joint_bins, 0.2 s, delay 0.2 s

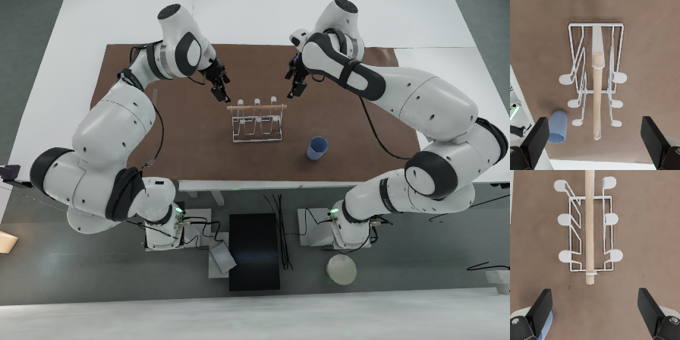R joints 20 -19 6 -125 20 115 -70, 403 -115 279, -2 33 -94, 100 3 -1, 88. L joints 0 -27 -28 -127 -35 109 -105, 382 112 283, 0 -38 -93, 100 5 -2, 88. Camera -239 26 1065, 36 -1 -93, -1 -100 1

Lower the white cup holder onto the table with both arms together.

128 128 128 128 128 128 128 254 128 128 128 128 128 128 128 254
